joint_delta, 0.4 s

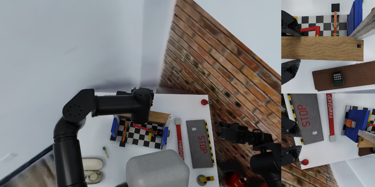R joints 48 -60 -47 -140 -1 27 65, 351 -353 228, 40 30 -86, 91 -14 38, 20. L joints -98 17 -105 -97 -140 -67 50, 441 20 160, -1 -1 -100, 99 -17 -1, 55. Camera 75 47 1248, 41 -1 -91, 1 -100 2

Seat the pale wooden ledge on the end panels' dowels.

R500500500500500500500501 L501497497506500498504460
